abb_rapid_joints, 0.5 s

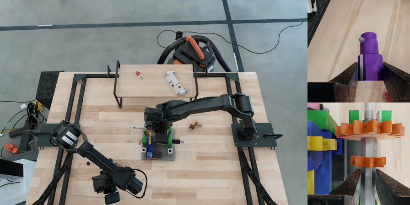R joints 0 117 95 -52 2 2, 9 -10 104, 3 29 -96, 100 -4 1, 16. L joints -34 127 89 -77 27 136, -243 246 49, -17 59 -79, 96 28 0, 27. Camera -295 -10 1042, 43 2 -90, 0 -100 -2
T_ROB_R: MoveAbsJ [-0.1,116.7,94.7,-52.1,2.1,1.7], vmax, fine, tool0;
T_ROB_R: g_MoveTo 16.0;
T_ROB_L: MoveAbsJ [-34.3,127.3,89.0,-77.0,27.2,135.7], vmax, fine, tool0;
T_ROB_L: g_MoveTo 27.0;

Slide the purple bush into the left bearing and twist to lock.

T_ROB_R: MoveAbsJ [-0.1,116.0,93.2,-51.5,2.0,1.5], vmax, fine, tool0;
T_ROB_R: g_MoveTo 0.2;
T_ROB_L: g_MoveTo 15.4;
